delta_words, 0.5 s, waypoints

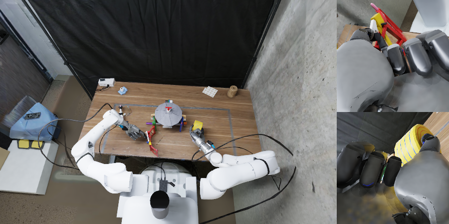R 229 1201 590, 31 -7 95, 95 10 -30, 56, tips -79 -131 231, -76 -200 232, -31 -138 134, -12 -143 127, 7 -146 125. L -152 1215 514, 74 0 -67, 1 100 0, 12, tips -48 159 217, -49 180 218, -18 147 127, 0 153 117, 17 159 112. Camera 1378, 1 86 51, 100 -1 0

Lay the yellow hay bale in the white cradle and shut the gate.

R left 113 down 26 near 60 tipaway 18 ccw 11 tipright 8 close 43t500500500i500500500l500500500 L right 0 tipaway 0 close 4i500500500r500500500
